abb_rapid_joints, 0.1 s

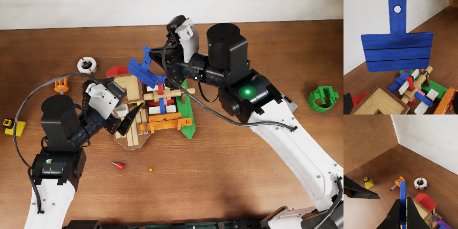R joints 29 90 84 -14 -28 3, 381 53 374, 48 81 -32, 80 -56 -21, 5. L joints -4 59 44 -6 34 23, 330 131 288, 73 -61 -31, -67 -72 -16, 94. Camera 19 32 914, 37 -2 -93, -4 -100 0
T_ROB_R: MoveAbsJ [29.3,90.3,84.2,-14.0,-28.4,2.8], vmax, fine, tool0;
T_ROB_R: g_MoveTo 5.1;
T_ROB_L: MoveAbsJ [-3.9,59.1,43.6,-6.4,33.8,22.9], vmax, fine, tool0;
T_ROB_L: g_MoveTo 94.5;

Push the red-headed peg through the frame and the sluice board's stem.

T_ROB_R: MoveAbsJ [28.1,93.0,86.5,-19.5,-32.5,-7.0], vmax, fine, tool0;
T_ROB_R: g_MoveTo 0.0;
T_ROB_L: MoveAbsJ [-6.9,58.2,38.0,-5.2,30.8,16.7], vmax, fine, tool0;
T_ROB_L: g_MoveTo 95.4;
